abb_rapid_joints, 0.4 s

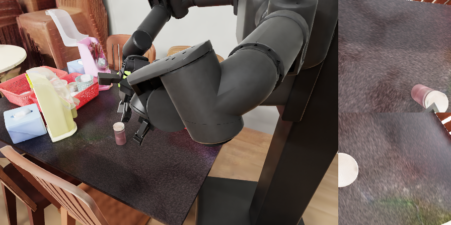R joints 95 -159 -71 -87 -126 32 -44, 463 6 136, 30 17 -94, 49 -87 0, 61. L joints 91 116 64 -132 122 25 56, 331 167 182, 32 -11 -94, -34 -94 0, 96. Camera 169 759 700, 12 -81 -57, -99 -14 0
T_ROB_R: MoveAbsJ [95.5,-159.1,-70.6,-86.9,-126.4,31.5,-43.8], vmax, fine, tool0;
T_ROB_R: g_MoveTo 61.1;
T_ROB_L: MoveAbsJ [90.9,115.7,64.2,-132.4,121.7,24.6,55.9], vmax, fine, tool0;
T_ROB_L: g_MoveTo 95.7;

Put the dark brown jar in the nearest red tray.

T_ROB_R: MoveAbsJ [97.2,-162.2,-69.6,-80.9,-124.1,31.9,-39.7], vmax, fine, tool0;
T_ROB_R: g_MoveTo 60.9;
T_ROB_L: g_MoveTo 96.3;
